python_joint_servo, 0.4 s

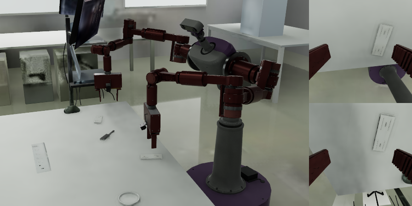R joints 47 42 -5 -89 95 90 -30, 620 -394 123, 1 1 -100, 95 -32 0, 92. L joints -54 63 12 -92 -102 84 -47, 654 233 124, 1 0 -100, -28 -96 0, 92. Base. Camera 1333 1550 848, -44 -83 -34, -88 47 0
right.servo_j([0.822, 0.729, -0.082, -1.557, 1.653, 1.571, -0.528])
right.gripper.move(0.092)
left.servo_j([-0.940, 1.096, 0.215, -1.599, -1.776, 1.459, -0.812])
left.gripper.move(0.092)
base.move(0.000, 0.000, 0.000)

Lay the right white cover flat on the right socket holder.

finish()
